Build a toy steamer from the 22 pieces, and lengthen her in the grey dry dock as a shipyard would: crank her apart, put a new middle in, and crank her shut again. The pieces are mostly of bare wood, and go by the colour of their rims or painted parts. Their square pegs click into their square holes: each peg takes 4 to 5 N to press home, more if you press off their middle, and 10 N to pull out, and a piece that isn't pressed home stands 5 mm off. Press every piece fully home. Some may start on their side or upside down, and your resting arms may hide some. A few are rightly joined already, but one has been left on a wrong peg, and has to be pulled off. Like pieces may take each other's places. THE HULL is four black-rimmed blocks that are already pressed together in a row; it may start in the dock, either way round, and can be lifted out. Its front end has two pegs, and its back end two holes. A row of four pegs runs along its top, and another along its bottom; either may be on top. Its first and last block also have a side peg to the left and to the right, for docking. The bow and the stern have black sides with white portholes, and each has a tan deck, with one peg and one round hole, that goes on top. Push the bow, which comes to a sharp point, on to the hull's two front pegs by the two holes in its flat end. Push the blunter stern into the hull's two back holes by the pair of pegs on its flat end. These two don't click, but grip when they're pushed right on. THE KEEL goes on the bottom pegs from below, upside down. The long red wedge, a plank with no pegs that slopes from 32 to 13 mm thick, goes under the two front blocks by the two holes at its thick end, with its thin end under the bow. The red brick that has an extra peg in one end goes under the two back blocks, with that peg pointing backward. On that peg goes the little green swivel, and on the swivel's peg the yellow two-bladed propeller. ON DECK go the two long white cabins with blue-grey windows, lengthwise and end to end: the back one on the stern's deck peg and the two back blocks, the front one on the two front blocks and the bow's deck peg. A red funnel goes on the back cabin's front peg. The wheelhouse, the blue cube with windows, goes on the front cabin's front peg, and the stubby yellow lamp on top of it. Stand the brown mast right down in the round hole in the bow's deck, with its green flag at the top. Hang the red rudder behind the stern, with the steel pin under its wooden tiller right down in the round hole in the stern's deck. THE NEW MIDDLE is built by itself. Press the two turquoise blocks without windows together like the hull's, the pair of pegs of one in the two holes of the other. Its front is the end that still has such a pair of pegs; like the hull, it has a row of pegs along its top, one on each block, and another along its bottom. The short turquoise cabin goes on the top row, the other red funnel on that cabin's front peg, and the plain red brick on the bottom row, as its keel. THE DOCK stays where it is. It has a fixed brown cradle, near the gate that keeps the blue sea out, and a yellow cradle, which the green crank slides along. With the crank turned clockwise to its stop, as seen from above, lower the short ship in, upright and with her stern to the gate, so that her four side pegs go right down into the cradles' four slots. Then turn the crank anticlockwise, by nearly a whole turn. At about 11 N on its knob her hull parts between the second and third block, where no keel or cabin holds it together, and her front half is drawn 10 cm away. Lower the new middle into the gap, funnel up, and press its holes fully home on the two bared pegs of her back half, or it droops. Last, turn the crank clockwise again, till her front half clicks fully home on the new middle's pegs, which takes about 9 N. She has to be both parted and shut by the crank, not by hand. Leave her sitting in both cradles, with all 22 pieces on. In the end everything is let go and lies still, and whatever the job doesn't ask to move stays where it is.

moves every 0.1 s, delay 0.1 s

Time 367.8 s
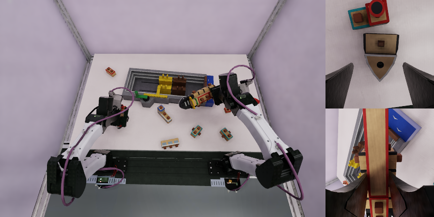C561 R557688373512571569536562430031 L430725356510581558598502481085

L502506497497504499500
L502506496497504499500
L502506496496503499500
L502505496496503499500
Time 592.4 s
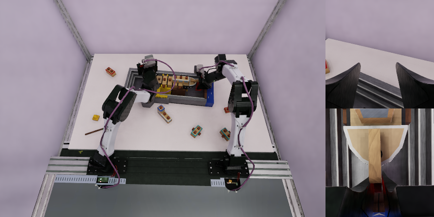C561 R542726405425565512513496599010 L464692435468482593594499533060

hold
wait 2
R499500500500500500514
R500500499500500500508
R500500499500500500520
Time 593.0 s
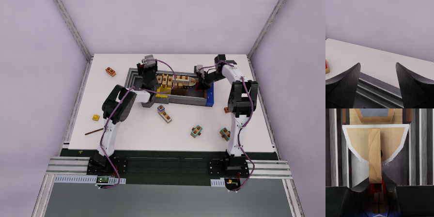C561 R541726405425565512513497599020 L464692435468482593594499533060

R502499500500500500511
R506498500500501500510
R508496501
R514490500
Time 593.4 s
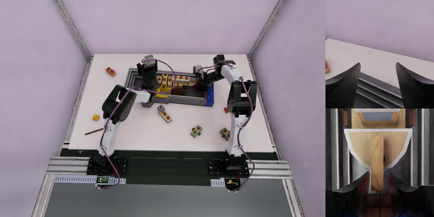C561 R540726405425565511512497599031 L464692435468482593594499533060

R521484499
R527477499
R533473499
R530476498
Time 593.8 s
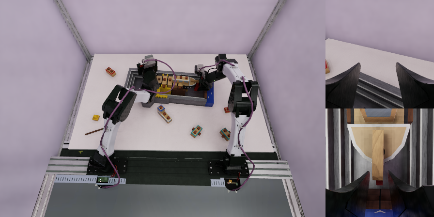C561 R545723405425565512512497599031 L464692435468482593594499533060

R523481496
R513487495
R508490496
R506492498
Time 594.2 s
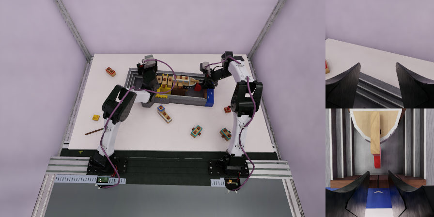C561 R549720404425566511512497599031 L464692435468482593594499533060

R506492500
R506492500
R506492501
R506492501
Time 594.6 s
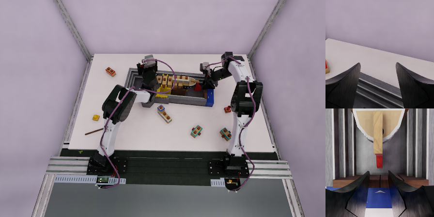C561 R549720404425566510512498599031 L464692435468482593594499533060

R506492501
R506492501
R506492501
R506492501
R506492501
R505492502
R503493501
R503494501
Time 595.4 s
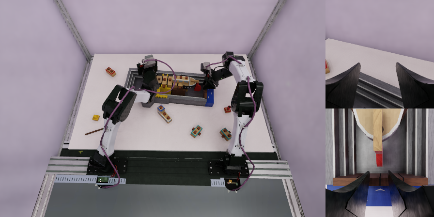C561 R550719404425566511512498599031 L464692435468482593594499533060

R503494501
R503494501
R503494501
R503494501
R503494501
R502494501
R502495501
R501495501
R501496501
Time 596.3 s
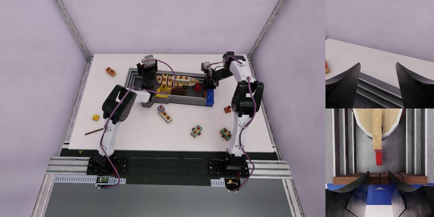C561 R550719404425565512513497599031 L464692435468482593594499533060

R501496501
R501496501
R501496501
R501496501
R500496501
R500496501
R500497500
R499497500
R499498500
R499497500
R499498500
R499498500
R499498500
R499498500
R499497500
R499498500
R506493500502505502522
R513490500503509505522
R521485499505516508524
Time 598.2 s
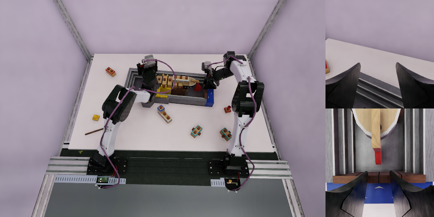C561 R551718404424564513514497599052 L464692435468482593594499533060

R528481500507521510510
R528480501509524510507
R525480504511524509500
R523485503511524507500
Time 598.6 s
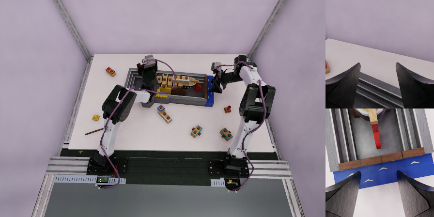C561 R561715401425558532536496593061 L464692435468482593594499533060

R523490502510525506500
R524494499510526506500
R526494498511527505500
R527494496511528504500
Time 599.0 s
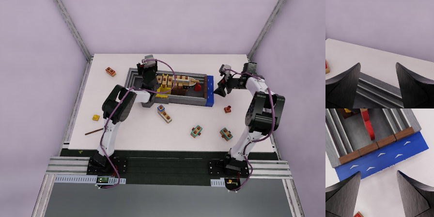C561 R568714396432552552557494582061 L464692435468482593594499533060

R529493495512529503500
R529493493512530504500
R529494490513531505500
R528496487513531505500
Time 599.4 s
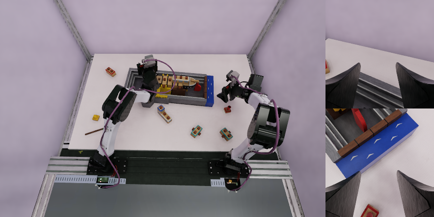C561 R574714390445545570576493564061 L464692435468482593594499533060

R528496485512531505500
R525497484511529505500
R523497486509526504500
R520499488507523503500
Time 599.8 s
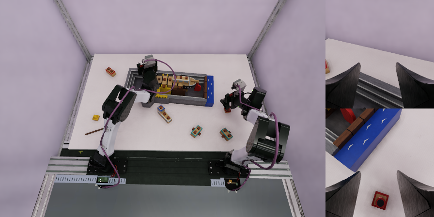C561 R580716382462539584590495544061 L464692435468482593594499533060

R517500491505520502500
R515502492504517501500
R513502493503514501500
R512503494503513501500
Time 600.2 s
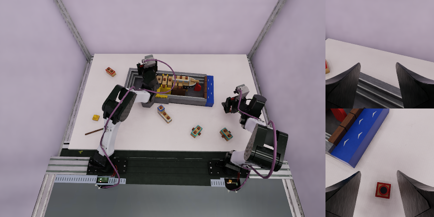C561 R582717378472537588595497532061 L464692435468482593594499533060

R511503494503512500500
R509502496503510500500
R509502496503510500500
R509501496503509500500
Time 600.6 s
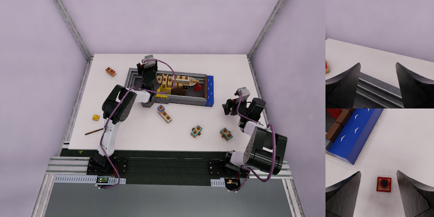C561 R583718376476537590596498527061 L464692435468482593594499533060

R509502495502509500500
R508501497502508499500
R508500499503507499500
R507501499502506499500
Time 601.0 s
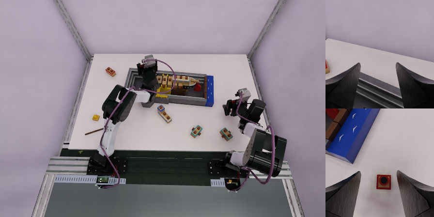C561 R584718375479537590597498524061 L464692435468482593594499533060

R506502499502505499500
R506501500502505499500
R506501500502505499500
R506501500502505499500
R506501500502505499500
R506501500502505499500
R505501500502505499500
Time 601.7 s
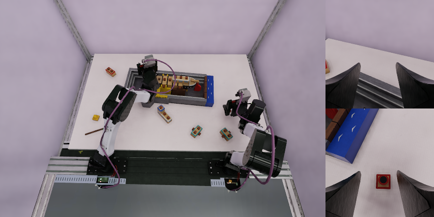C561 R584719375480537591598499522061 L464692435468482593594499533060

R504499501503504499500
R503497502503502499500
R502496502
R501497502
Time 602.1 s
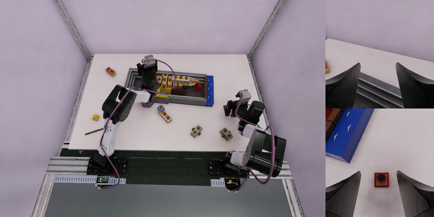C561 R585720375483536592598498519061 L464692435468482593594499533060

R500498501
R500498501
hold
hold
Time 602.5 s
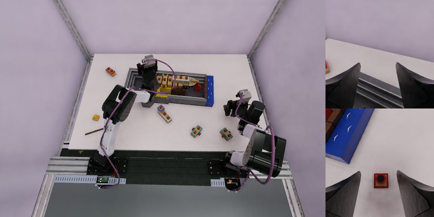C561 R585719375483536592598498519061 L464692435468482593594499533060

R501507501
R502516502501501500500
R502523502
R502525502
R503517503
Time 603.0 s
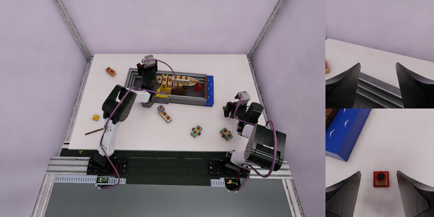C561 R585726374483538591598499519061 L464692435468482593594499533060

R504507505504501498500
R504505505504501498500
R503505504503501498500
R502508503
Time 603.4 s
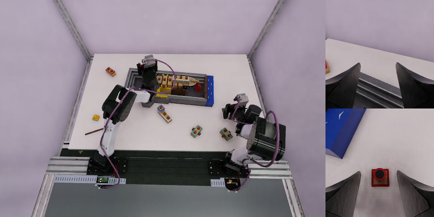C561 R586729375484536592598498518061 L464692435468482593594499533060

R501509502
R501508502
R500508502
R500505502
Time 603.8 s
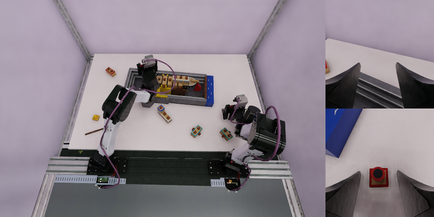C561 R586731375485536592598497517061 L464692435468482593594499533060

R500504501
R500502501
R499502500
R499503500
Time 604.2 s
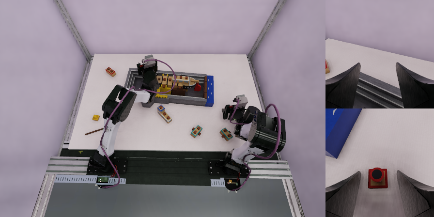C561 R586731375485535593598497517061 L464692435468482593594499533060

R499504499
R499504499
R499504500
R499504500
R499504500
R499504500
R499504500
R499504500
R499504500
R499504500
R499504500
hold
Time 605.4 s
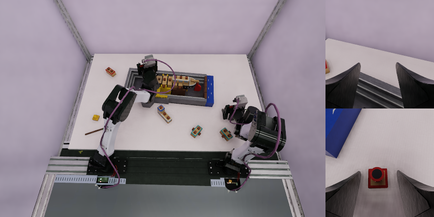C561 R586732375485535592598497517061 L464692435468482593594499533060

hold
hold
hold
hold
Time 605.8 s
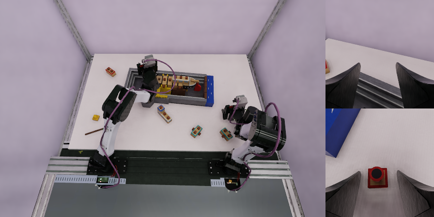C561 R586732375485535592598497517061 L464692435468482593594499533060

hold
R500500500500500500460
R500500499500500500460
R500500499500500500460
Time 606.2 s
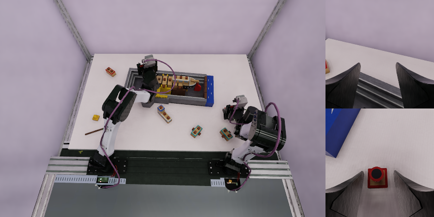C561 R586732375485535592599497517031 L464692435468482593594499533060

R500500500500500500470
R499500500500500500470
R499500500500500500470
hold
